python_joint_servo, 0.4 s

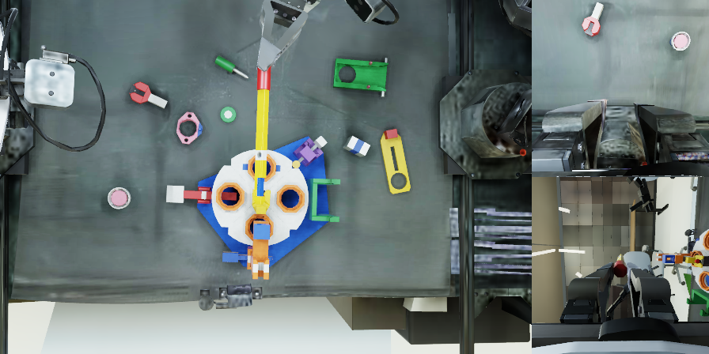R joints -34 20 2 84 104 157, 35 -30 300, -95 31 -2, 2 0 -100, 16. L joints -2 -36 32 0 89 -3, -7 287 241, 0 -8 -100, -100 0 0, 26. Camera -122 0 852, 3 -6 -100, 0 -100 6
right.servo_j([-0.598, 0.347, 0.029, 1.467, 1.808, 2.733])
right.gripper.move(0.016)
left.servo_j([-0.042, -0.621, 0.554, -0.002, 1.551, -0.053])
left.gripper.move(0.026)

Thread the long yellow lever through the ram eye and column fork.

right.servo_j([-0.593, 0.435, 0.095, 1.440, 1.796, 2.602])
right.gripper.move(0.000)
